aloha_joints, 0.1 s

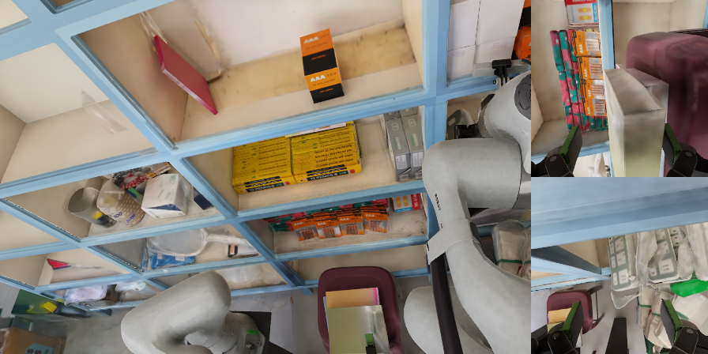R joints -4 -64 -8 -161 -3 125 -5, 346 -361 284, 48 1 -88, -3 -100 -3, 87. L joints 27 -95 -152 -94 11 118 -63, 52 -56 -346, 97 10 -20, -20 -2 -98, 88. Camera -158 -197 1006, 51 34 -79, 10 -94 -33
[0.471, -1.664, -2.656, -1.633, 0.193, 2.056, -1.099, 1.00, -0.065, -1.110, -0.136, -2.809, -0.047, 2.187, -0.087, 1.00]

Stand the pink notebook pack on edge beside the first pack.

[0.469, -1.663, -2.649, -1.685, 0.198, 2.122, -1.108, 1.00, -0.065, -1.110, -0.136, -2.809, -0.047, 2.187, -0.087, 1.00]
